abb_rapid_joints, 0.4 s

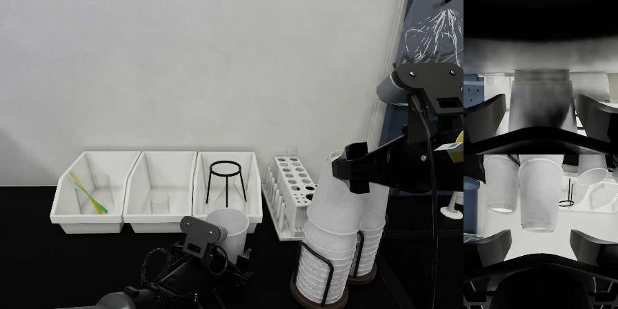R joints 10 85 -75 1 26 0, 444 -213 300, 85 16 -50, -18 98 0, 85. L joints -30 144 -96 0 -26 1, 573 -30 40, 83 -48 -27, 50 87 1, 85. Camera 96 -13 488, 90 -4 -44, -4 -100 2
T_ROB_R: MoveAbsJ [10.4,85.3,-75.2,1.0,26.0,-0.2], vmax, fine, tool0;
T_ROB_R: g_MoveTo 84.6;
T_ROB_L: MoveAbsJ [-30.2,144.4,-95.8,-0.2,-26.4,0.6], vmax, fine, tool0;
T_ROB_L: g_MoveTo 85.0;

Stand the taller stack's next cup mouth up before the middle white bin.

T_ROB_R: g_MoveTo 85.8;
T_ROB_L: MoveAbsJ [-30.5,134.2,-77.3,-0.4,-35.4,0.6], vmax, fine, tool0;
T_ROB_L: g_MoveTo 85.4;
